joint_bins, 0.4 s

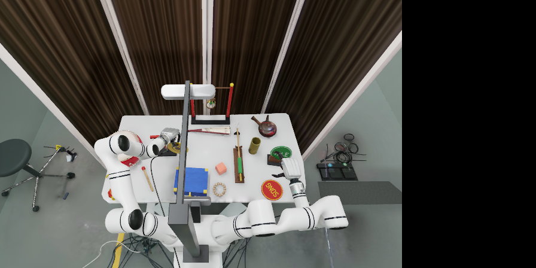R joints 6 -64 1 -87 -91 87 12, 335 -391 219, 43 64 -63, 85 -6 52, 105, tips -16 70 141, -23 160 145, -23 74 84, -38 78 71, -54 82 61. L joints -92 -62 8 -98 -2 28 23, 470 119 194, -19 -35 -92, 97 -20 -12, 4, tips -7 96 107, 11 104 142, 15 79 82, 32 81 74, 49 84 68. Camera -158 -37 1309, 53 2 -85, 1 -100 -2

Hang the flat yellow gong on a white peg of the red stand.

128 128 128 128 128 128 128 255 128 128 128 128 128 128 128 128 128 128 128 128 128 128 128 125 124 130 138 121 124 127 0 128 128 128 128 128 128 128 128 128 128 128 128 128 128 128
